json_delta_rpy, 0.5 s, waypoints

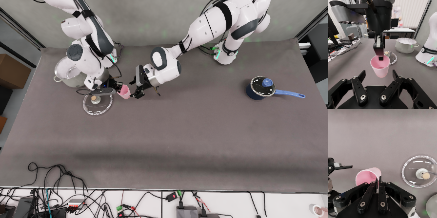R 409 -292 216, -3 11 -99, 5 -99 -11, 6. L 406 -212 222, 9 -87 -49, -99 -10 0, 88. Camera 802 35 935, -35 -4 -94, 0 100 -4

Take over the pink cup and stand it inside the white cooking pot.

{"right": {"position": {"x": -17.9, "y": -160.9, "z": 16.7}, "rotation": {"roll": 5.6, "pitch": 5.6, "yaw": 1.7}, "grip": 0.00}, "left": {"position": {"x": -18.2, "y": 137.5, "z": 62.7}, "rotation": {"roll": 0.7, "pitch": -0.2, "yaw": -0.9}}}
